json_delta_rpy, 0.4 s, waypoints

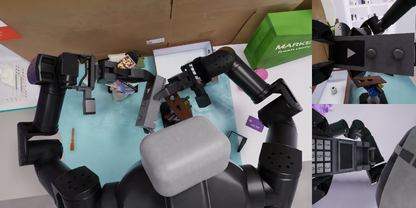R 273 50 378, -43 83 36, -10 -44 89, 72. L 346 45 384, -9 -89 -45, 10 44 -89, 35. Camera 139 44 1116, 16 -2 -99, -12 -99 0

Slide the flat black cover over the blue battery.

{"right": {"position": {"x": 2.1, "y": -1.2, "z": -0.6}, "rotation": {"roll": 0.0, "pitch": 0.1, "yaw": -0.3}, "grip": 0.34}, "left": {"position": {"x": -1.6, "y": 0.4, "z": 0.3}, "rotation": {"roll": 0.0, "pitch": 0.5, "yaw": 0.0}, "grip": 0.55}}
